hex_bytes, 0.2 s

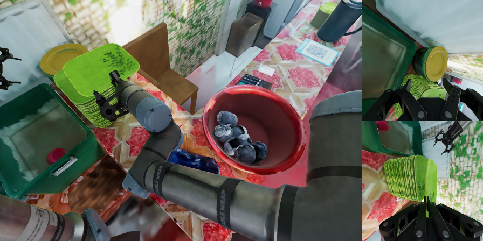R -238 466 421, -58 41 70, -26 -91 31, 4. L -651 494 508, 20 78 59, 18 -62 76, 88. Camera 765, 0 87 49, 100 0 0

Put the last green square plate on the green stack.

8897DF9477FE8417EAFFF800800800800800800006
